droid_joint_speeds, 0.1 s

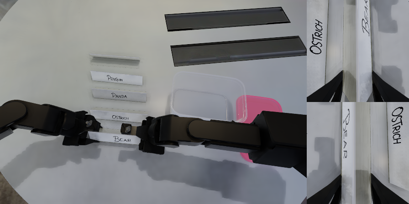R joints -73 26 94 -106 -71 3 56, 365 27 18, 5 46 -89, 99 -11 0, 43. L joints 84 -53 -105 95 60 -49 -27, 381 181 17, -6 -53 -84, -99 11 0, 43. Camera 271 2 562, 39 -2 -92, -1 -100 2

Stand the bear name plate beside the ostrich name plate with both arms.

[0.00, 0.00, 0.01, -0.03, 0.05, -0.03, -0.01, 0.42, -0.01, -0.01, 0.00, 0.03, 0.04, 0.09, -0.04, 0.42]
